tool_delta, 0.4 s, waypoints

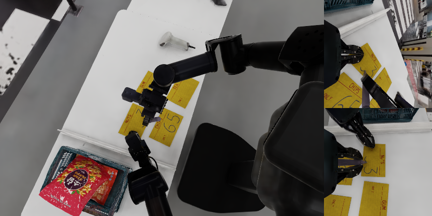R -68 997 226, -16 98 -12, 35 17 92, 20. L -143 1023 158, -35 69 64, 87 -1 49, 0. Camera 1044, 0 96 27, 100 0 0

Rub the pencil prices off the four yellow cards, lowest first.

R497468506500499500480 L495502500500499500500
